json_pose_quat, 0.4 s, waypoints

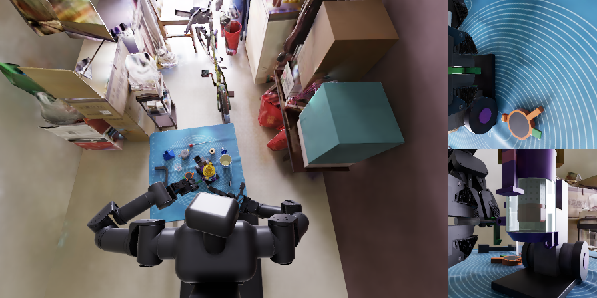R 262 59 106, 44 90 3, 3 2 -100, 10. L 294 158 111, 28 -39 -87, 83 55 2, 9. Camera 74 -34 1341, 35 0 -94, -2 -100 -1
{"right": {"position": [0.262, 0.059, 0.106], "rotation": [0.697, -0.681, 0.150, -0.167], "gripper": 0.010}, "left": {"position": [0.294, 0.158, 0.111], "rotation": [0.226, 0.461, 0.851, -0.109], "gripper": 0.009}}

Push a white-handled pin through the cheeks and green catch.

{"right": {"gripper": 0.000}, "left": {"position": [0.295, 0.155, 0.112], "rotation": [0.227, 0.464, 0.849, -0.109], "gripper": 0.000}}
